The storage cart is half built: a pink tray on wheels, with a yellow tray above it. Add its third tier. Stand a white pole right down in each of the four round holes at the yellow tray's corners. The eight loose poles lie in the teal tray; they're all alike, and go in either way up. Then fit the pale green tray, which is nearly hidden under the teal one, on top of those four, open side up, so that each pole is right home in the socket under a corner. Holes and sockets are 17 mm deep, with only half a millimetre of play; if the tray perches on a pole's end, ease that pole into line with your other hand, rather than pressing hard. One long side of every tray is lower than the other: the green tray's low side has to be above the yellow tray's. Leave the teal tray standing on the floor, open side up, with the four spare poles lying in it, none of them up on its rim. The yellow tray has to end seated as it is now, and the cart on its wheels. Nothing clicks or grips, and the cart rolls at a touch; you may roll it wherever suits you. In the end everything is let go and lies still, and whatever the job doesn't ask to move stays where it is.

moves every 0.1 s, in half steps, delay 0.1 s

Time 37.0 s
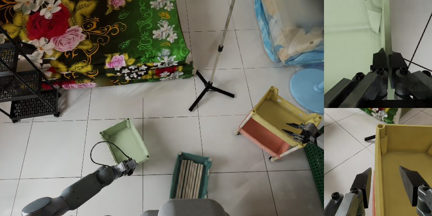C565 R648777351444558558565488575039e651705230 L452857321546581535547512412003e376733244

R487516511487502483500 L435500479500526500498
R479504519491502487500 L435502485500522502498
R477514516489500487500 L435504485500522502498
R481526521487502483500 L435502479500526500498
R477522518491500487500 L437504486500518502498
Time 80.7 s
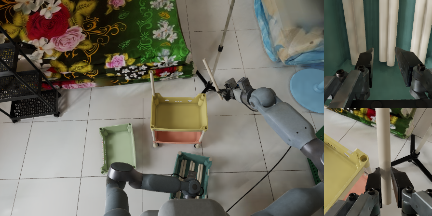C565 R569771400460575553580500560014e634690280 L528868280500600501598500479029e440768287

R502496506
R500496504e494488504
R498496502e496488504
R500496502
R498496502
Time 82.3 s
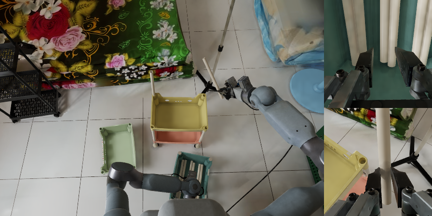C565 R568770402460574554579499561015e632688282 L527869280500600501598500478028e441768287

R438508522 L500500500500500500494
R444508524498500498490e457480545
R446510524496502498490e451476545
R448508524 Le503488512
R460522521498500496490 Le503488514
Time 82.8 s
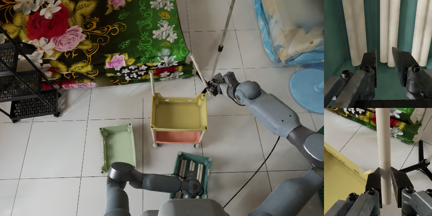C565 R553772407460576552579500561015e623685292 L527869280500600500598500478021e441768288

R469536516 L498500504
R485534507e475496520
R498524502e483488511
R508518501
R504514500
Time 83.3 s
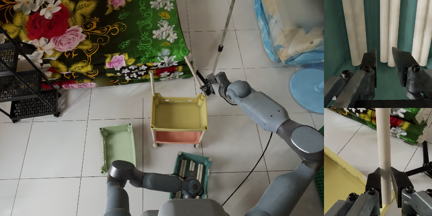C565 R547778410461576551579500561015e616685297 L527869280500600500598500478021e442767289

R500516500 L506510498e510496507
R502518500 L512518495e518500503
R504516498502500500490e494494504 L512520497
R502514498e496492502 L512522495
R504508494510500507490 L513524491
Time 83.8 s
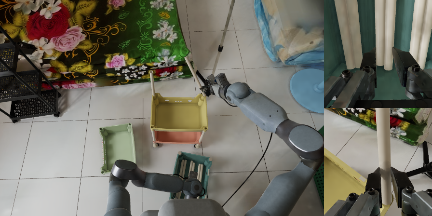C565 R547780411460575552579500561015e616685297 L530872280500600501598500478021e445767290

R505504492519500515490 L511522491498502500500
R511506487523500518490 L507520492
R505504484523500518490 L504518494
R503506482523500520490 L505518492
R505506482523500520490 L504516494e503518480
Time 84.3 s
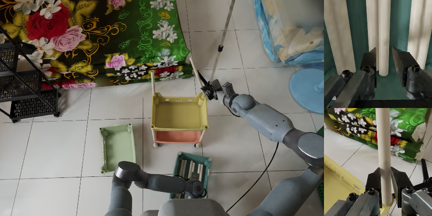C565 R548778410451557566579499561015e624691292 L532876279500600500597500478021e448769288

R507508484523500520490 L500514496e501518480
R507508484523500520490 L500512494
R509510485523500520490 L500512498
R509512485523500520490 L500510498
R509514485525500518490 L500510498
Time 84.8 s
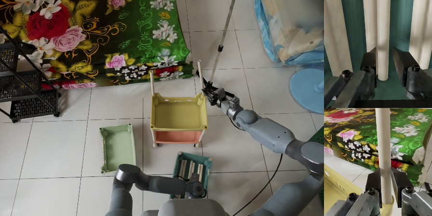C565 R549777408442530576579499561015e630701287 L532879278500600500597500477021e448771286

R511516487525500518490 L500510498
R513518489521502517490 L500510496e499512484
R511518489519502515490e501572490 L500510494e499514482
R507516490515500511490e503568484 L498510494
R510516495509502509490 L498508498
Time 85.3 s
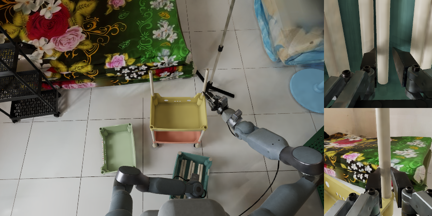C565 R550778405439504579579499561015e630714286 L532882278500600500597500477021e448773284

R508508501 L500506498
R500504500 L502502498
R500504498
R500504498
R500504498
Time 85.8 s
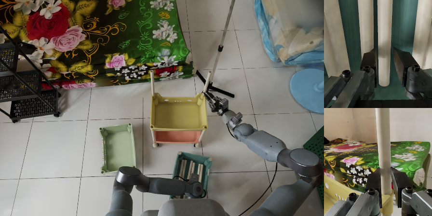C565 R551779405440499580580499560015e629719285 L532882278500600500597500477021e448773283

R500504498
R500504498
R500504498
R500504498
R500504498
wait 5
R500502500498498500516 L500500500500500500479
R500502500498498500516 L500500500500500500479
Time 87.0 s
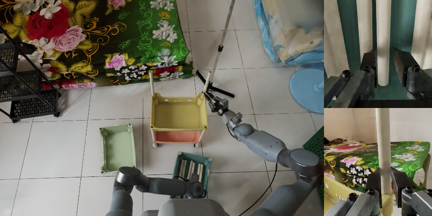C565 R551779404439499580580499561015e629720285 L532882278500600500597500477018e448773283

R504500502500500500513 L500500500500500500486
R504490504 L500500500500500500486
R504490504 L500500500500500500486
R504490506
R502490506
R502488506
R502488504
R502488504
R502488506
R502488506
R502488504
R500488504
R500488506
R502488506
R502488506
R502488506
R502488504
R502488504
R500490504
R500490504
R502490504
R502490504
R500490504
R500490504
R502490504
R502490504
R500490504
R500490504
R502490504
R502490504
R519490481 L500472502
R537492456500502500500 L500442504
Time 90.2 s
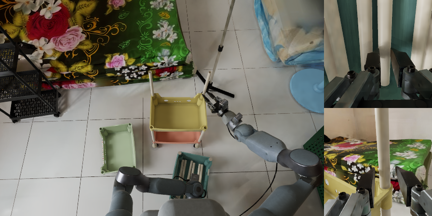C565 R552781403439500579579499561029e630720284 L532882278500600500597500477014e448773283

R546498445 L505424510
R525494464e532514448 L507448509
R522504465494504500500e532516442 L507450513
R531510458488508501500 L503438516
R536518448484508499500 L508424527
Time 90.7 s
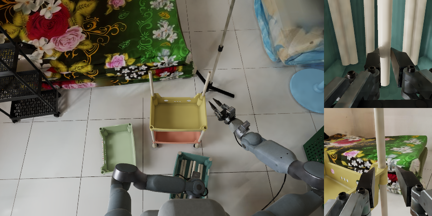C565 R561783392441505581581501559029e638720272 L532868279499600499597501477014e445769287

R518508465490504499500 L509450519
R518510467490506499500e519498457 L498454522504504496490
R527520460484510499500e522496447 L486444525504510498490e479454541
R536528448480512499500 L486432535504512496490e478440551
R518512467488506499500 L492454528506508496490
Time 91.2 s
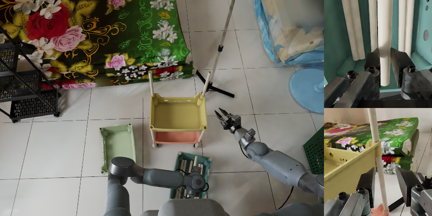C565 R569790380448518583585507552029e644717260 L532853284501600501596499473014e442762293

R518514469488506499500 L480460523506512496490
R527522460484510497500 L468452524506520494490e459440535
R536530450480512497500 L463442536508522495490e451422541
R518514467488506499500 L476458524506514496490
R510512469488506499500 L477460518506514496490
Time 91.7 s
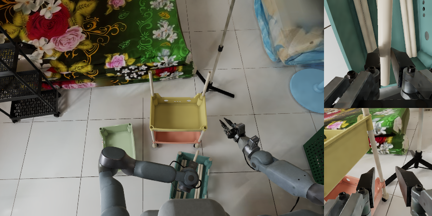C565 R576798369455532583589512544029e648713251 L526841291505600506592497460015e433749301

R509522459484510497500 L468452522506520494490e457436519
R510530449480510497500 L466442534509522493490e448422520
R500516468488506499500 L474460524506514496490
R492516469488506499500 L477460520506514496490
R483526457482508499500 L470450522506520494490
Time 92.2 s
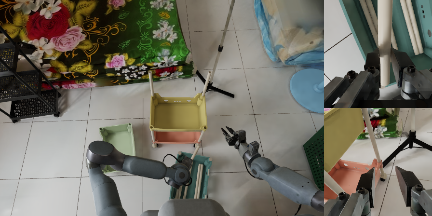C565 R579805359462545581592514536029e649711245 L519830297511599510585496447015e423736304

R478532446478510498500 L464442534510522495490e444426498
R482516467486506499500 L478460523506514496490e468440502
R472514468488506499500 L475460520506514496490
R469524460484508497500 L466452524506518494490
R451532448480506497500 L462442531508520495490
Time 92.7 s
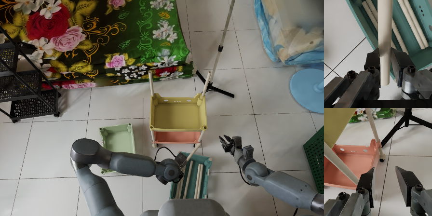C565 R575812349470558575595516526029e649711244 L512819303517598513574496433015e412723302

R468518468488504499500 L478460523506514496490e472428494
R464516467488504499500 L478460525506510494490e473422490
R467528458482510497500 L464454534508514495490
R449530448478506498500 L457448539508516495490
R466518468486504499500 L474466524506510496490e470446474
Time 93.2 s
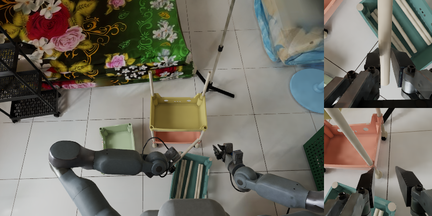C565 R567820337477571567597517516029e648714250 L505808310525596516564496423015e400707296

R468516470488504499500 L476466530506506494490e474442474
R467526460484508497500 L463462538506508494490
R453530451480508497500 L454458549509506493490
R466518468488504499500 L472472532506504494490
R468516472488504499500 L470476534506500494490e480458469
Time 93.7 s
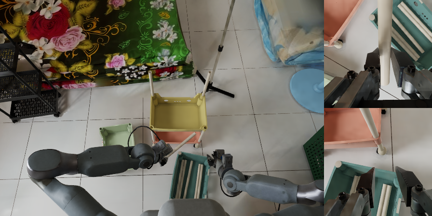C565 R559827326483581557598516508029e644719259 L497798319532593519557497418015e390697285

R469526462482508497500 L465470542507502492490e475460458
R453528455482508499500 L452464557509500493490
R470516474490506499500 L469478538504498494490
R470518470488504499500 L469478536504498494490
R467526462482508497500 L465470544507502492490e485468463
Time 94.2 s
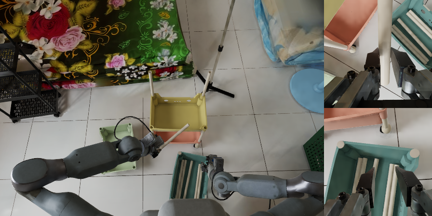C565 R551834316488588546599514500029e639725268 L490792328538590523555498417015e384691275

R457530455480508497500 L454464557507500490490e485462461
R472518476488506497500e477534520 L467476540504498494490
R474520474488506497500e475534518 L467478540506498494490
R467528462484510497500 L467470542507502490490
R457532455480510499500 L456466557507498490490e490478469
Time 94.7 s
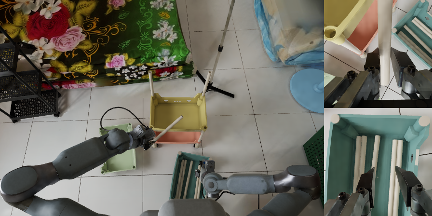C565 R544841305494595532599509492029e632734276 L482785338545585527554498416015e381687268

R474520474488506499500 L469476540506498494490e501470486
R475520478490506497500 L465476540506500494490
R469528462482508495500 L463472542507502490490
R457532453480508497500 L454466557509498491490
R473520478488508497500 L469476538504498494490e499490492
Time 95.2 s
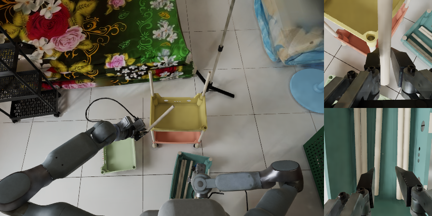C565 R536849293498599517599504484029e622743282 L473778349551580531553499415015e379684262

R479528479490506497500 L469474540504500494490e500488494
R476540470488506499500 L465470544507502490490
R475546460484506499500e463524517 L456468555509498491490
R484532477490506499500e471512518 L467478538504498494490
R493530491 L485488517
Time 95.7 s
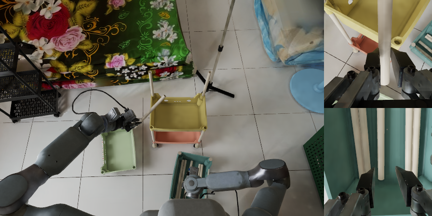C565 R529857284500600504598501479029e614750285 L465771359557575534552499415015e378684260

R497532492498502500500 L498494506
R497532490 L502496502
R496526494496500500500 L502496502
R496520494 L502496500
R496516498 L502496500
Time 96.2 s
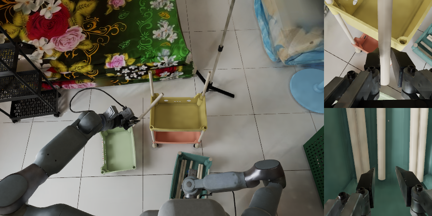C565 R528865281500600502598500479029e611753285 L464771360557575535553500415015e378684260

R496514498 L500496500
R496514500 L500496500
R498514500498502500500
R498512500
R496506504 Le504490500
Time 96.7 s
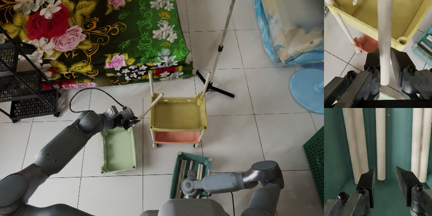C565 R528869279501600500598499478029e609755285 L464771360557575535552500415015e378684260

R496502504 Le504490502
R496500506
R498498506
R498498506
R498498506
R498498506
R498498506
R498498506
R498498504
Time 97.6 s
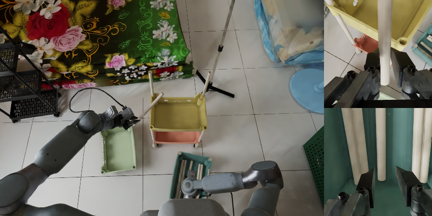C565 R528869279501600500598499478029e609756284 L463770360557574535552500415015e379682261

hold
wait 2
R498500500500500502491 L524502500
R498500500500500502491 L548506499
R502500500500500500494 L563510494498502504490
L561510494
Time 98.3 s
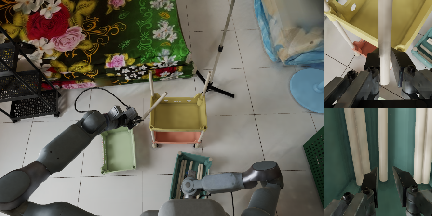C565 R527869280500600500598500478022e609755285 L469771361556575535553500415015e380681264

L560508496
L556512496498502502490
L548524495
L538534497498500502490
L518534495
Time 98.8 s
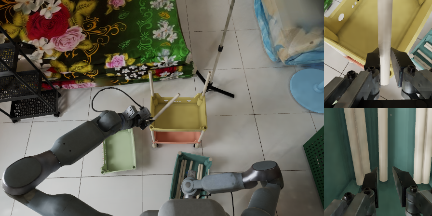C565 R527869280500600500598500478021e609755285 L483774361555576535553501415015e386679273

L506522496
L500516500
L498518500
R500510502 L498518500
R500520504 L498518500
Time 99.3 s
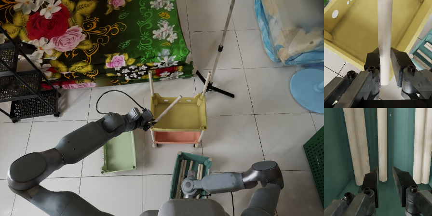C565 R528869280500600500598500478021e609756284 L485778361555576534553500415015e387680276

R498526504500502500500 L498516500
R498526504500504500500 L496516500500500498490
R498524504 L494508498507500488490
R498520504 L492504495512500479490
R498518502 L491504489514500475490
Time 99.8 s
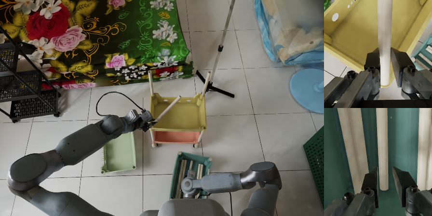C565 R528875281500600500597500476021e608757284 L485779361560571537552501415015e386683275

R496518500 L489504487514500473490
R496516500500502500500 L489504487512500473490
R498514498 L489506489514500473490
R498512500 L487506491514500473490e482548473
R496512500 L485510491514498473490e485546479
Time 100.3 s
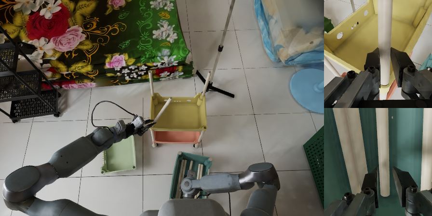C565 R528878281500600500597500475021e606759283 L484777360576546546551501414015e379693267

R496512500 L484508493514498473490
R498510498 L485510491514500475490
R498510498 L484512493514500475490
R496510498 L484514493514500473490
R498510498 L484518493514498475490e503556508
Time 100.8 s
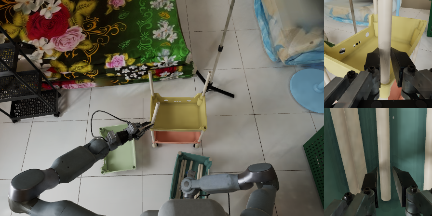C565 R528881281500600500597500475021e606760283 L481776358584517551552500414015e378703266

R498510498 L484522495512498479490e504562502
R498510498 L488518495507500484490
R496510498 L492516499505500490490
R498506498 L494508500e495536482
R498504498 L494506500
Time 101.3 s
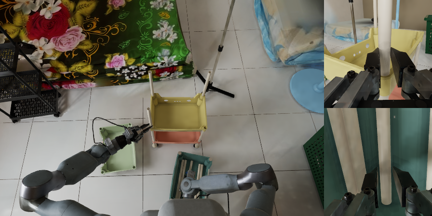C565 R528882281500600500597500475021e605761283 L479779357586500551551499414015e379714266

L496504502
L498504500
L498504500
L498504498
L498504498
L500504498
L500504498
L498504498
L498504498
L498504498
L498504498
L498504498
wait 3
R500500500500500500479 L500502500500500502516
R500500500500500500479 L500502500500500502516
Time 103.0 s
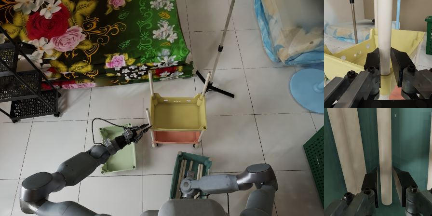C565 R528883281500600500597500475018e605761283 L478779357586500552552500414015e378716265

R500500500500500500487 L500502500500500500513
R500498500500500500487
R500498500500500500487
L502496500
L502496500
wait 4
R502470504
R502440506
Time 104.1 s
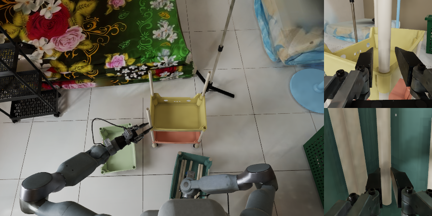C565 R528882281500600500597500476014e605760283 L478780357586500552552500414029e378716265

R495426510
R494454506 Le495516482
R497454510 Le495520480
R505440512 L496500502
R500428524
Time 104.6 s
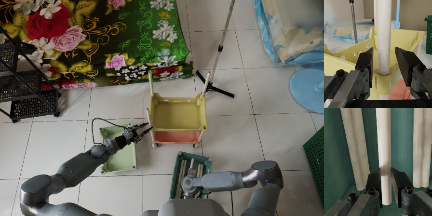C565 R529868282501600500597499476014e610754285 L479779357586500552552500414029e378719263

R497454514
R509460515 Le497516484
R527450516 Le495518480
R532438526
R541446521
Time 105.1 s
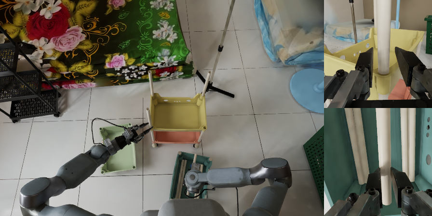C565 R532854287501600500597499476014e616746286 L479779357586500552552500414029e377721260

R553458516502500500490
R559462514e552444480
R532476508e528460494 Le497514486
R535476510502500500490 Le497516484
R550470507
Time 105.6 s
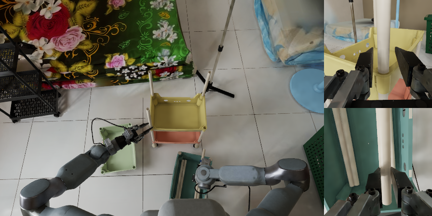C565 R544845291501600501597500476014e627735282 L478780356586500551551500414029e377722259

R563464512502502500490
R533476508
R533476508
R547470509502500500490 Le499514488
R561464516 Le499516486
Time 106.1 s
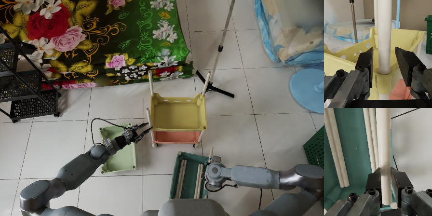C565 R557838293501600502597500475014e636726273 L478780357586500552552500414029e377723258

R533476510
R533476510
R545468511502498502490
R561462518
R535476512
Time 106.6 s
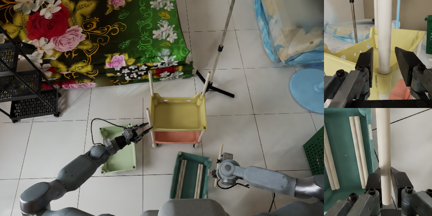C565 R570831295501600504597500476014e644717261 L478779357586500552552500414029e377725256

R531472516504498500490 Le499514488
R539462521506494502490 Le499516486
R550454532508494503490
R532456536510488503490 L475500486
R513458543512482505490 L450504470500498500500
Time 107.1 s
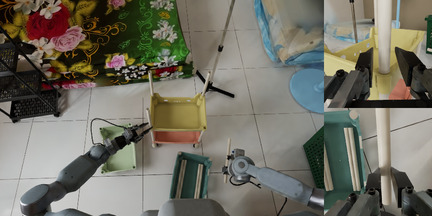C565 R580822300500600508598501481014e648710248 L478779356586500551551500414029e377726254

R503460540512480507490 L436506465
R497458548514476507490 L450530468492486505500
R488456551516472507490 L457552481487474509500e489488455
R492470535510482505490 L485538479490486503500e494500470
R494472536510482505490 L491538489490484503500
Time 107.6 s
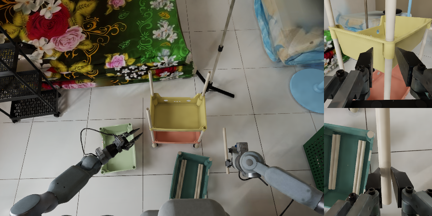C565 R579812311492598517600508503015e650707242 L464786350579506561561498421029e373722245

R487462547514472507490 L484552501487472507500
R488454555518470507490 L487566489483470509500
R488454557517470509490 L489568485483472509500
R488452557517466509490e492406524 L487564489485470509500
R493442568520460507490e490410521 L489566489483470509500
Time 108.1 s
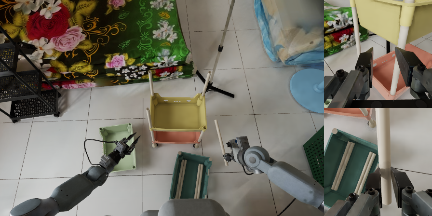C565 R574804321480595525596513527014e650702242 L458801350560520578580496440029e373722242

R501438572522460508490e491424513 L493566487483472507500e506532494
R505442569520466505490e491446507 L491564489485472509500e508538495
R498452558516470505490 L488564493485470509500
R490456555516470507490 L488562493485470507500
R490456557516470507490 L488562493485470507500
